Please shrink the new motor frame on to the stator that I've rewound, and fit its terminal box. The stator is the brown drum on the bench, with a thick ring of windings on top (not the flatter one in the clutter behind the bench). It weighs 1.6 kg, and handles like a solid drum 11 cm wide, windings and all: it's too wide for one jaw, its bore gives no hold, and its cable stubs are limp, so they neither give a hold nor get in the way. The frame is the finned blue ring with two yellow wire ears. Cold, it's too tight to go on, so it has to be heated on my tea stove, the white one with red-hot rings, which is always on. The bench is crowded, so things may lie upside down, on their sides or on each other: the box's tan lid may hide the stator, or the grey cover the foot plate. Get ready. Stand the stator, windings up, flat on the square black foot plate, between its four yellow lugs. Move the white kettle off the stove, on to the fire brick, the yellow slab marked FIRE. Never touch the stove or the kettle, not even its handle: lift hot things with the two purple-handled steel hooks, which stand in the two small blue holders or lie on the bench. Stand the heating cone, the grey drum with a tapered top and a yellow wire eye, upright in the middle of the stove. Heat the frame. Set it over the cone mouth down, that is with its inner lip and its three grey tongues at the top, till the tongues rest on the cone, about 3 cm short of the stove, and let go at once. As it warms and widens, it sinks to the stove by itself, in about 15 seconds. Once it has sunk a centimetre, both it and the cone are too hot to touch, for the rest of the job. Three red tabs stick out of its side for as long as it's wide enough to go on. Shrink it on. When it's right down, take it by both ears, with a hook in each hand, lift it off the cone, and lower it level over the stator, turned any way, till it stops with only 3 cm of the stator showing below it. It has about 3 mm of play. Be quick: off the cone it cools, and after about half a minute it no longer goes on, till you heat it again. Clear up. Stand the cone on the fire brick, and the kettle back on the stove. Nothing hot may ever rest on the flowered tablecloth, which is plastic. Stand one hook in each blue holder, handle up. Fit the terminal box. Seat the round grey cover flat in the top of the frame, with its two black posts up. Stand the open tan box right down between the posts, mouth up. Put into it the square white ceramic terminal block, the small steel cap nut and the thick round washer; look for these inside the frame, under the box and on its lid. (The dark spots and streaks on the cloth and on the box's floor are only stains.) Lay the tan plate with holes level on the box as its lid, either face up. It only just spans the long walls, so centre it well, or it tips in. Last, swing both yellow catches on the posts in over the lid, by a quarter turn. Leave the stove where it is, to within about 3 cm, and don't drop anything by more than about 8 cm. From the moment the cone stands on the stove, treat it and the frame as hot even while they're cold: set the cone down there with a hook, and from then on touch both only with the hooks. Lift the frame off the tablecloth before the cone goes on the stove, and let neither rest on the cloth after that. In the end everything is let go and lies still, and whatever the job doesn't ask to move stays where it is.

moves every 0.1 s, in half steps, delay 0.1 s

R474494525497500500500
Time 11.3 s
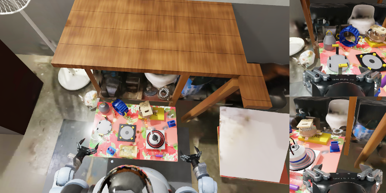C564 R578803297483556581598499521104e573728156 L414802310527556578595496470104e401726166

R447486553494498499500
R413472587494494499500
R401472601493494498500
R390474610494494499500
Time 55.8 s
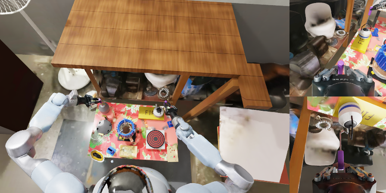C564 R546784375473544586405501470017e616723240 L425787380569566530542497409017e367698275

L499474506
L501474502
L500468503
L515458506504502499490
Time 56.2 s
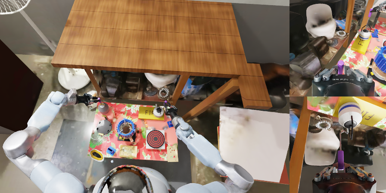C564 R546784375473544586405501470017e616723240 L424784380568566530543497410017e366696274

L529454505509504498490
L557456502516508498490
L574462498520512497490
L597462491523518497490e498512491
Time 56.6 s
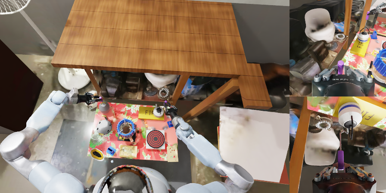C564 R546784375473544586405501470017e616723240 L431778380569565532539503408017e365695272

L604462488524518499490e500516493
L617460478523520497490
L625462469522522499490
L628466460518524501490
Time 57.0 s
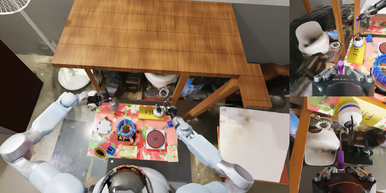C564 R546784375473544586405501470017e616723240 L450773376573561532527518405017e365697272

L626468454514526502490
L622468452512524503490e516520518
L619470451512524503490e520524520
L620468443508524501490
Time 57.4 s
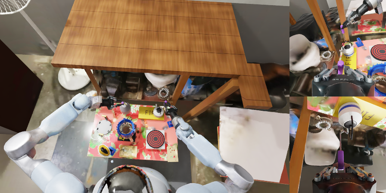C564 R546784375473544586405501470017e616723240 L473770367575562525510527404017e368698275

L615472439504524502490
L610472433501524504490
L605476427496524505490
L603476423494526505490e542520541
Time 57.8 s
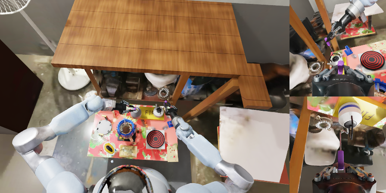C564 R546784375473544586405501470017e616723240 L495768353575564513493527404018e373701281

L601478422494526505490e547524542
L599478419490524503490
L591482412484524502490
L578488417481520502490
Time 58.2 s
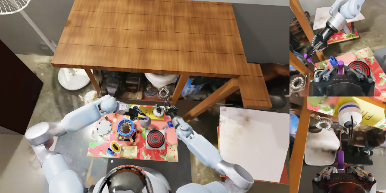C564 R546784375473544586405501470017e616723240 L516766334573568491473517405018e384705291

L566494422480518503490
L552498433482516503490
L548496441484514502490e544522521
L537500456486510501490e537522515
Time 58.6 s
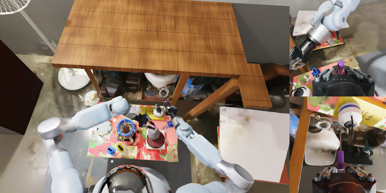C564 R546784375473544586405501470017e616723240 L526767320569568475463504407018e392707296

L533502464489508499490
L518508484494504499490
L508512494
L503512500
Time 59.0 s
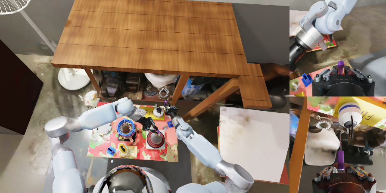C564 R546784375473544586405501470017e616723240 L530769314567567468458498409018e397710298

L503510500
L504512502
L504514502
L503520500
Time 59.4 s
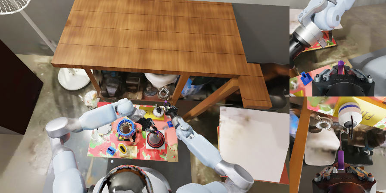C564 R546784375473544586405501470017e616723240 L530773314567567467458498409018e397712298

L500530500
L490522487
L480510475
L479502473
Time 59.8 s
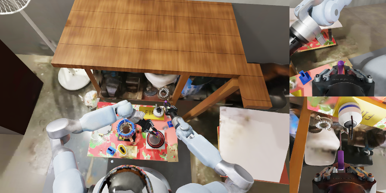C564 R546784375473544586405501470017e616723240 L529777313567566467458498409018e397713297

L484500477
L493500488
L496500495
hold
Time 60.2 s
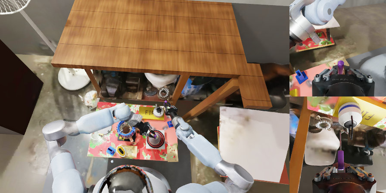C564 R546784375473544586405501470017e616723240 L526777309567566467458498409018e393713294

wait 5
R508492504 L483496485
R515486506 L468490469500498500490
R514470535 L423496469500484500490
R504456560 L388502473500472500490
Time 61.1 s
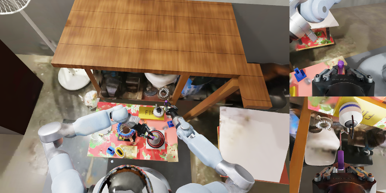C564 R547783376473544585405500470017e616722242 L521776306568566470461498408018e386711289

R464450568500488500490 L365510475498468501490
R434460558499476498490 L371504470499470498490e393460365
R405474538499466498490 L372504475500468497490e407448360
R388488518498458497490 L372506475498468497490
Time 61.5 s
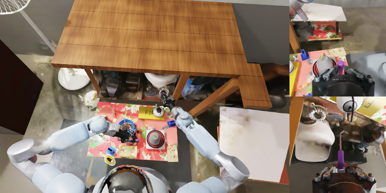C564 R537775387463545581409500458017e612723251 L494778303573567486483499401018e365703266

R378496503498454497490 L371506473496468495490
R379496497499454496490 L369510477498468497490
R381500486500454497490 L414522493499480498490
R380502479500454500490 L465530510497490500490
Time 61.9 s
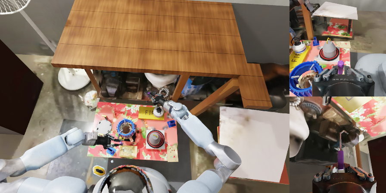C564 R511774387438547563429501430017e605722264 L469780300576564502505498400018e353688243

R386508467500456500490 L494518515
R388510460503456500490 L498508507
R428526432503470500490
R465540408500482500490
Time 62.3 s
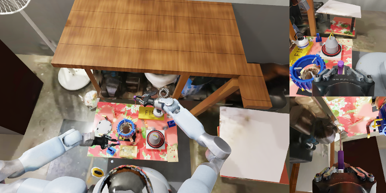C564 R487774379421545542454502411017e597722274 L465783301576565504508497400018e353687242

R488548416499492498490
R486538443e507524470
R490516475e499518483
R500504493
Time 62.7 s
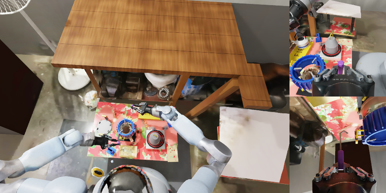C564 R483782366419546537459502409017e599725270 L466783301576564504508497400018e353687242

R502494503
hold
hold
hold
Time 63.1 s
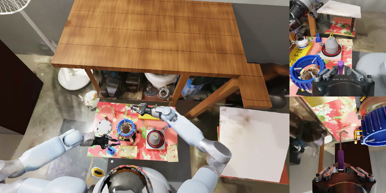C564 R482782365419546537459502409017e599726268 L466783301577564504508497400018e353687242

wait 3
R498500491498508501490 L500502510501502502490
R495498481500516503490 L500504520
R485498461500512503490 L501504534
R479496453500506503490 L503502543
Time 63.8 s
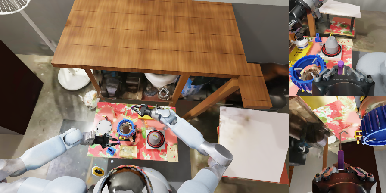C564 R483783364422545543452502412017e601727265 L466784303576564503507497400018e353689244

R482486463 L502490539
R486480473 L502480532
R493476488 L500478520
R496480495 L500480510
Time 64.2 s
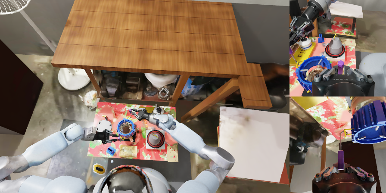C564 R480780357423545545450501413017e602728262 L467782309576565503507497400018e354691246

R497480500 L500480503
R500476503 L497478502
R500468503 L498470504
R500464503 L500464503
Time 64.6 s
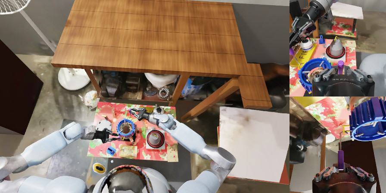C564 R480777357423545545450501413017e603727262 L467779309576565504507497400018e354689245

R494446502 L503448500
R496434505 L501440502
R499420506 L502426503503502500490
R501412504 L504420502
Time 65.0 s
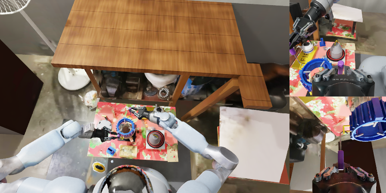C564 R480769356423546544451500413017e606724262 L467769309576565503507497400018e353686243

R522412499502506503490 L519420498503506500490
R541416494502510503490 L532424493503510500490
R569438482503512500490 L553438484503516500490
R584452475503516500490 L565454480503518500490
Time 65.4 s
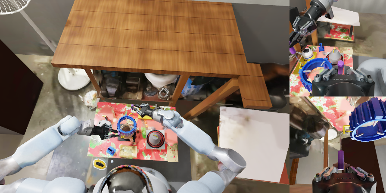C564 R487754355425545548446500416017e611719257 L471756309575566500503497400018e353685243

R601472470501520502490 L576472477502520499490
R601480467504520502490 L577482476500522500490e528564566
R604490465503520500490 L579490477500524500490e536568573
R606492464501520502490 L580492479499522498490
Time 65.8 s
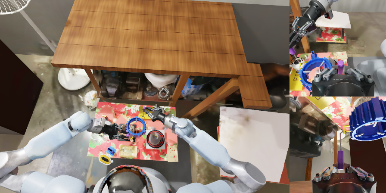C564 R508750348432545558435500424017e623708241 L485751304574566490488498401018e357694255

R607494465501520502490 L577496481500520500490
R606496464500520500490e527412414 L578494480500522500490
R602500465500520500490 L574500481500522500490
R597504466503520500490 L572504485500520500490
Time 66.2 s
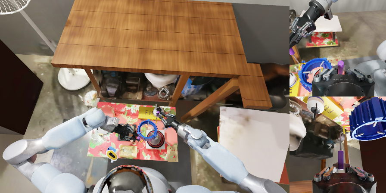C564 R530750341440544567425499434017e629692224 L502751300572566478473497404018e367704270

R578524470500516500490 L556522487500514500490
R562542475497512500490 L544536489500512500490
R531548488498506501490 L522544496498506501490
R513548497 L507542500
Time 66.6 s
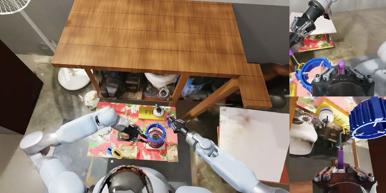C564 R544755335447544573419500442017e631679216 L512756298569566471464497407018e376710280

R501534502 L498534501e498496501
R501524502 L500524500e498492504
R502510503 L500510503
R502502503 L498502504
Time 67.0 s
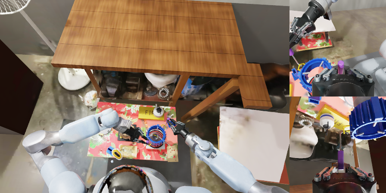C564 R545761334448544573419499442017e631682217 L513763297569566470463497407018e377711281

R501498504 L498498504
L500498503
L500498503
L498498501
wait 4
R501514502 L501512502
R504528502 L501526502
R504546499 L503546500
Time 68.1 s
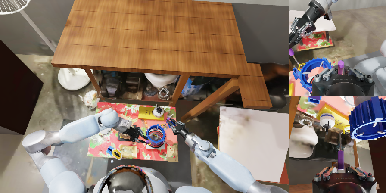C564 R545763335448543573419500442017e630684218 L513764298569566471464498407018e377711281

R503558498 L503556498
R503564498 L502564496
R503566498 L500564497
R503558498 L502558496
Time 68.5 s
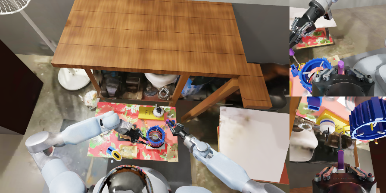C564 R545773336447543573419500442017e630691220 L513774298569566471464498407018e378714280

R502552496 L502550496
R503536498 L502534496
R502524499 L500524497
R502524499 L502526499
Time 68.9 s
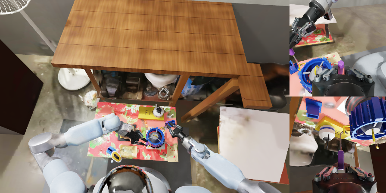C564 R545781335448544573419499442017e629697221 L513782298569566471464497407018e379717280

R500534497 L500536500
R500548493 L500546500
R498558491 L500554500
R500552490 L500548497
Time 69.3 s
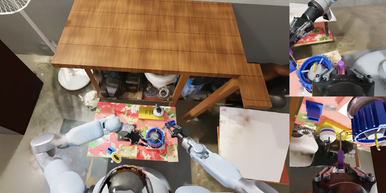C564 R545787336448543574418500442017e628701222 L513789298569566471463498407018e380719279

R501542492 L499538498
R506524498 L497520492
R510514503 L492510486e492510483
R517506509e498506494 L486504478e484506477
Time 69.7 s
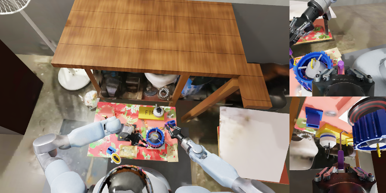C564 R546793336448543573418500442017e626705223 L513794297569566471463497407017e381721278

R521502517e498508494 L482502473
R520506513 L484504479
R515508506 L488504484
R506506501 L494502492
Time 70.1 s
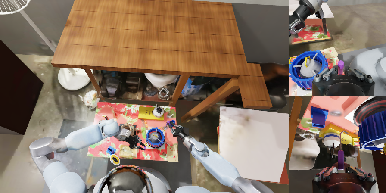C564 R550793340448543573418500442017e626706222 L510794293569566471464497407017e378721275

L496502495
R498502497 L499504498
R498502497 L499504498
L500504500
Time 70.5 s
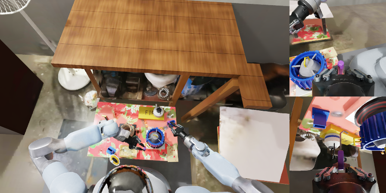C564 R551793340448544573418500442017e626706222 L509794292569566471464497407017e378721274

L500504500
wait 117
R486500495502494499490 L503500513502498496490
R473500491502486496490 L507500525501498492490
R467494483503490498490 L513494533501498494490
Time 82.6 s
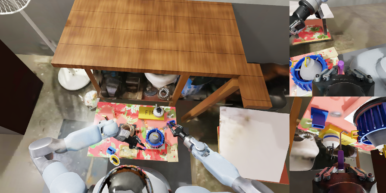C564 R549793339446544572420500440017e626706222 L510794294571565472464498407018e378721274

R469486479 L518488534
R477482480 L514478522
R491480489 L503476510
R502480499 L498478501
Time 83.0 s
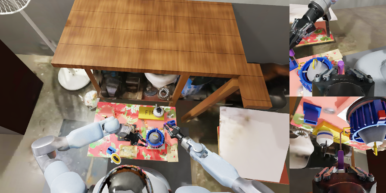C564 R544791336444543571422501437017e626705222 L513792299572564472465499406018e380722277

R502478503 L498478501
R502470503 L498470501
R501460504 L497460502
R498440507 L500440503
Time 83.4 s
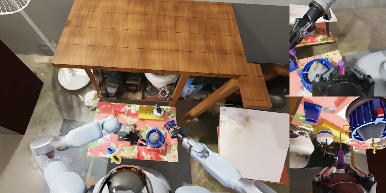C564 R544787335444544570422501437017e628701221 L512788298571564472465498406018e379720277

R498426507 L501430502
R498412507 L503414500e490488497
R496404505 L501406502e490486497
R498398507 L503402500
